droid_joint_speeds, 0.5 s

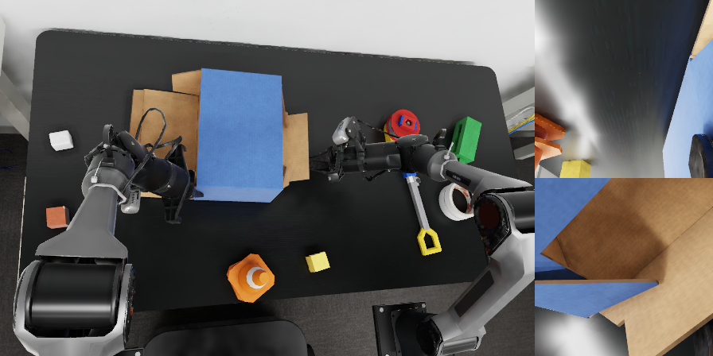R joints 1 125 -62 74 52 -94, 375 -132 49, 12 77 -63, 64 -55 -54, 0. L joints -7 116 -64 -47 56 -60, 323 122 72, -10 -57 -81, 99 -15 -2, 3. Camera 163 197 850, 22 -27 -94, -12 -96 25

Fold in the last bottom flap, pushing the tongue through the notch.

[0.03, 0.03, -0.07, 0.03, 0.06, 0.01, 1.00, -0.03, 0.00, -0.01, 0.04, -0.02, -0.06, 1.00]
